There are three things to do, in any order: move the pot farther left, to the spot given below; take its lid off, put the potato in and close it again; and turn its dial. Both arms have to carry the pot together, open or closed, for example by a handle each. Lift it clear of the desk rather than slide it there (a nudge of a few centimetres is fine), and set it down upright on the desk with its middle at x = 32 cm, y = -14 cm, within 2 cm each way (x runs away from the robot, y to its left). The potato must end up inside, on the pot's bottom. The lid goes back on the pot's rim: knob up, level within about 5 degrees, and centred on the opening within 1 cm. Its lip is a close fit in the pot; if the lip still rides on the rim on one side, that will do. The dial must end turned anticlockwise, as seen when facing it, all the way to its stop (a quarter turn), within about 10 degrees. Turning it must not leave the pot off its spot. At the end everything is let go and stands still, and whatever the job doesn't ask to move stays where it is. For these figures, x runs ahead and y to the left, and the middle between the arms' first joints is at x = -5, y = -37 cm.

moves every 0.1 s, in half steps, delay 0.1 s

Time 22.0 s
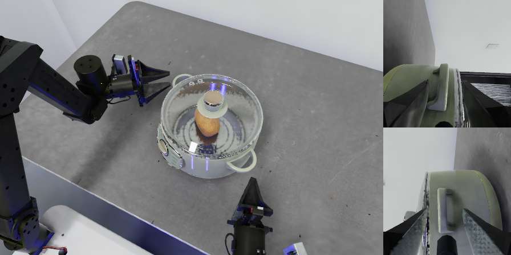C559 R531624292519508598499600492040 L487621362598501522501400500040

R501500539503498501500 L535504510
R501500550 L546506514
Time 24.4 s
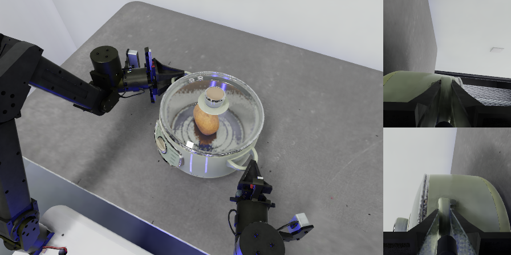C559 R532619301517511598504599488012 L495616364598504521503400504012

R499470503513502509490 L502476504509500496490
R499478503510502508490 L501490502506500499490
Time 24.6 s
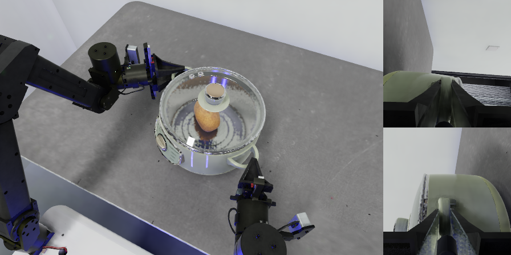C559 R532618301517509598503599490012 L495614364598503522502400503012

R499482503508500507490 L501496502
R499486503505500506490
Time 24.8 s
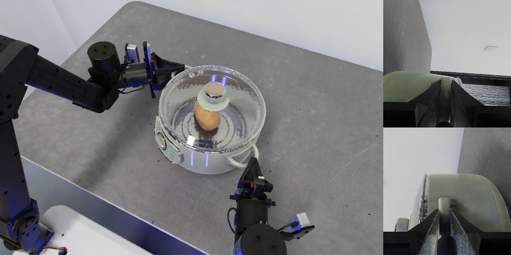C559 R532617301517509598503600491012 L495614364598502522502400503012

R501490502504500505490
R503492501
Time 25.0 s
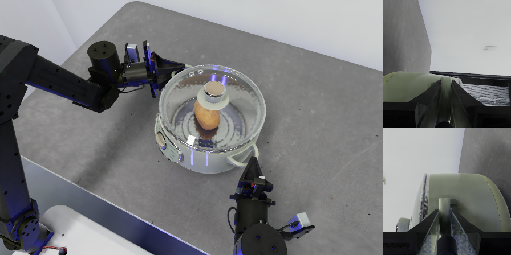C559 R531617302517508598502600491012 L495614364598502522502400503012

R503492501
R503494501
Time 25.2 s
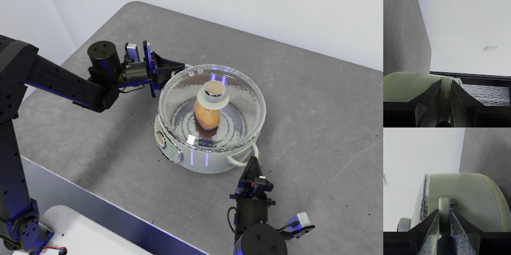C559 R531616302517508598501600492012 L495614364598502522502400502012

R500496500
R500496500
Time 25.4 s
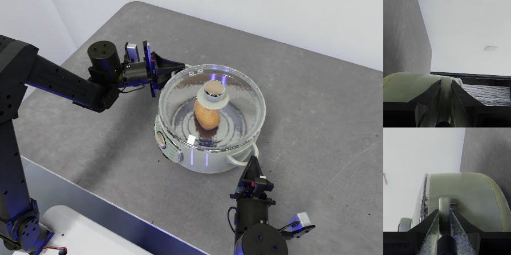C559 R531616302517508598501600492012 L495614364597502522502400501012

hold
hold
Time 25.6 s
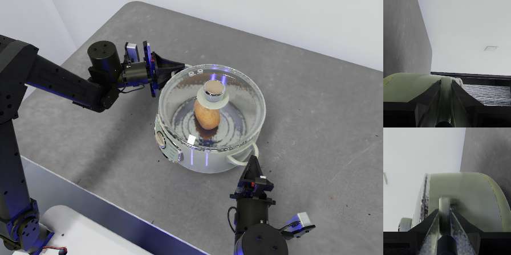C559 R531616302516507598501600492012 L495614364597502522502400501012

R492498502 L491500500
R484498503 L483500501
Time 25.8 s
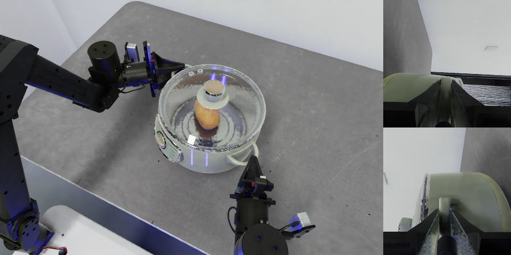C559 R531616302517507598501600493012 L495614364597502522502400501012

R464498508 L461502507
R449504513 L445506510
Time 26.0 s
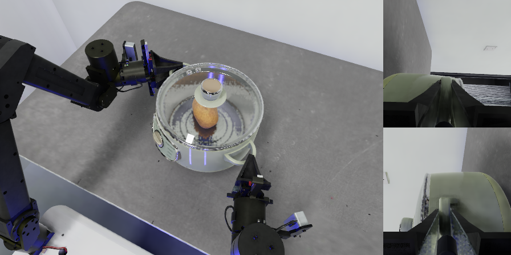C559 R526615303517506598500600494012 L491613366598502522502400500012

R427506518 L421508515
R413508521 L409508518
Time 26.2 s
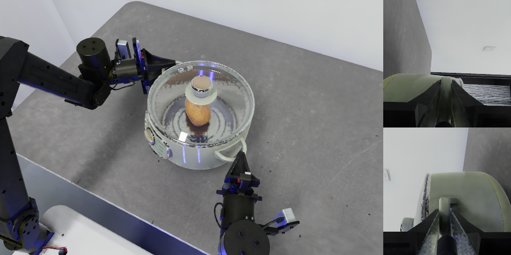C559 R521614304516505599500600495012 L485613367597502522502400500012

R404510522 L401508519
R404512522495502498490 L400510518
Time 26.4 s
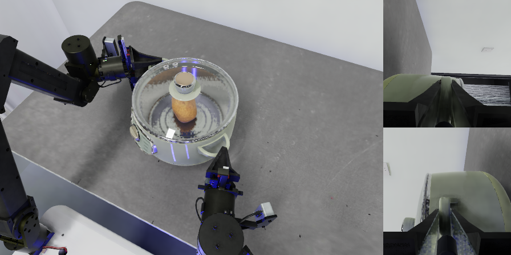C559 R509614308516504599499600496012 L473612370597501523502400499012

R408514520494502496490 L405510518
R411516521494502496490 L409510518494502501490
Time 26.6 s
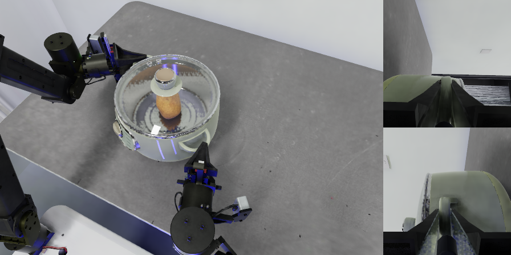C559 R501613309516504599499600496012 L466612372597501523502400498012

R426524517494502496490 L424518513494502501490
R441532514493502494490 L439526511491502500490
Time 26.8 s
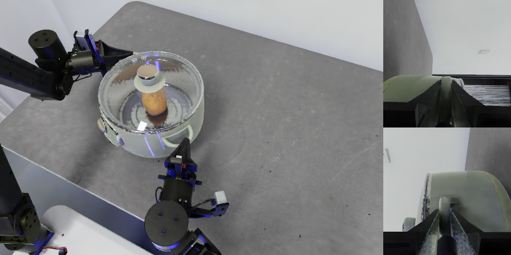C559 R492614312515504599498600497012 L456612374597501524502400496012

R464542508491504495490 L462538504489504501490
R478548506492502493490 L477544502488502499490
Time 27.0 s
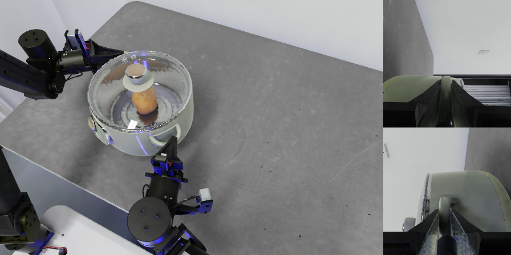C559 R488615313516504599498600496012 L453614375597501524502400496012

R492554502492502493490 L490548498490502498490
R498556501492502493490 L497550497490502498490
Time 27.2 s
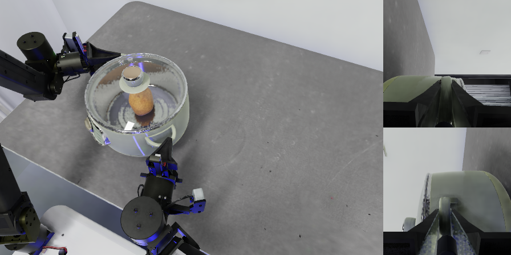C559 R487619313516504599498600496012 L452617376597501524502400497012

R502550499493502494490 L500542496491502500490
R504544498495502494490 L500536496491502500490
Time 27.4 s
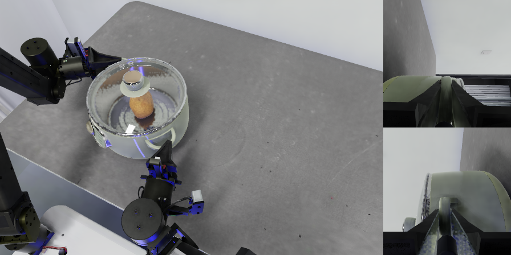C559 R487622313516504599498600496012 L451621376597501523502400496012

R504534498495502494490 L502526495491502500490
R504524498492502493490 L502520495488502499490
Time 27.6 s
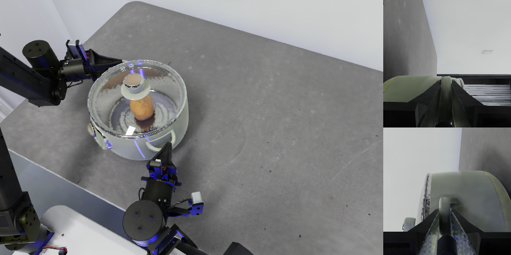C559 R487624313516504599498600496012 L451622376597501523502400496012

R504518498492502493540 L502514495488502499540
R504520498492502493540 L502514495488502499540
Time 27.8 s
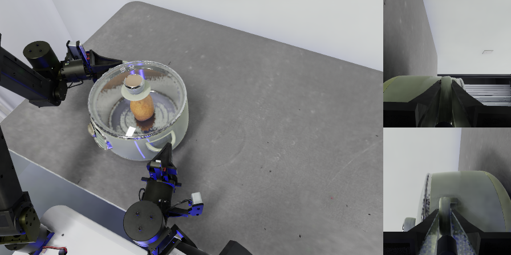C559 R487623313516503599495600497021 L451621376597501523502400495021

R503526497490500489533 L501516493487502500533
R503544497484498481512 L501534493477500498513
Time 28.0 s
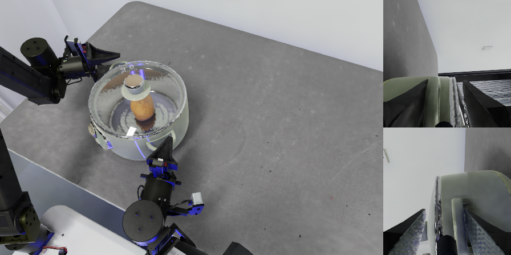C559 R488619313519500598490599502052 L452618376598500522503401488051

R501552497483498477500 L501538493474500497500
R501552497483498477500 L499528494479500498500
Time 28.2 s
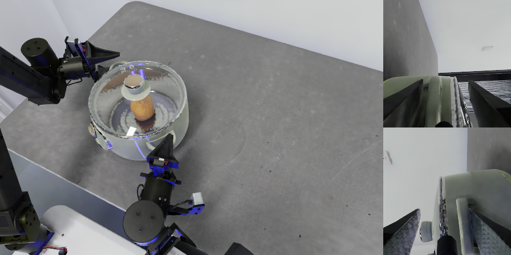C559 R488619313518500598490599502054 L452621375598501522502400495054

R501550497483498477500 L501514497488500499500
R501540497485498483500 L499508498
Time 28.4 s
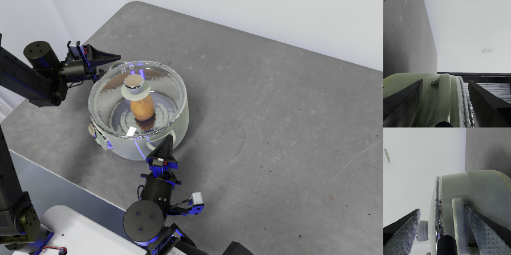C559 R488621313518502598494600499054 L452622375598501522502400499054

R500526491490500489500 L495504498497498499500
R500516485495500494500 L488502497497496499500
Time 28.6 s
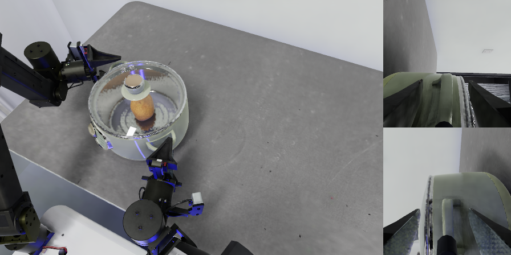C559 R488624313517505598498600496054 L452623375598501522501400499054

R495508469 L470502496500488500500
R494502459 L455500494500482500500
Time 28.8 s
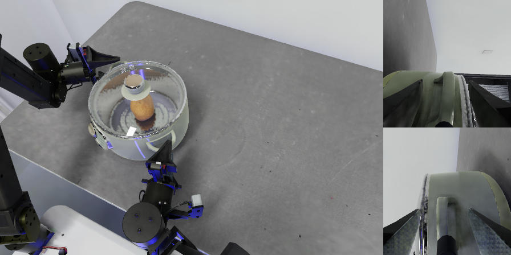C559 R487625311516506599499600494054 L449623374597501524501400500054

R495494452 L451496494501478502500
R495494452 L451494494503480501500
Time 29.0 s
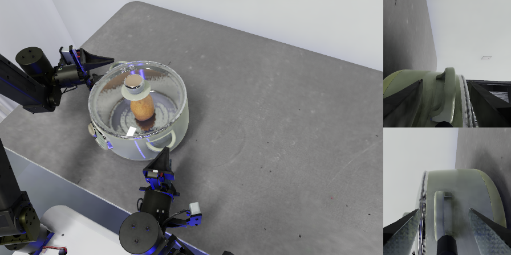C559 R486625306515506599499600495054 L445623373595502531502400501054

R498496463 L465496496503486501500
R500498476 L475500498502490499500
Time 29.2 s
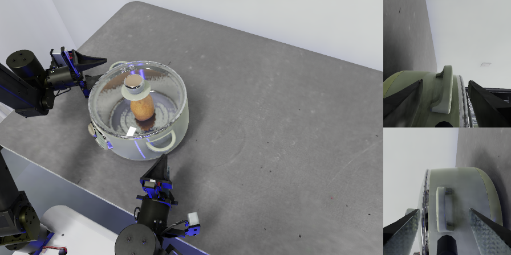C559 R485624302515505599499600495054 L441623373593502536502400500054

R504498489 L488498499
R504498494 L494498501
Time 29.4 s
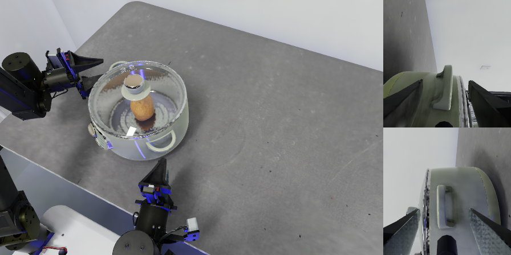C559 R485624301516505599499600495054 L440623373593501538502400499054

R504498498
hold
